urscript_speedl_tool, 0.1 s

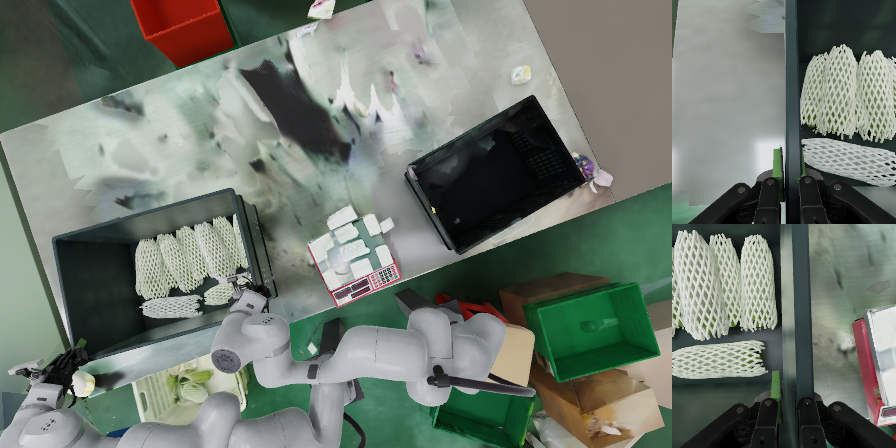R -272 1025 -142, -7 93 36, 96 -3 27, 13. L -837 1020 -328, -15 76 63, 95 -6 29, 12. Camera 1355, -1 100 6, 100 1 0

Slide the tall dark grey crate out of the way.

speedl(in_tool([0.089, 0.009, 0.026, 0.07, 0.02, -0.11]), a=5) # right
rq_move(255) # right
speedl(in_tool([0.003, 0.016, -0.010, 0.08, 0.01, -0.07]), a=5) # left
rq_move(255) # left
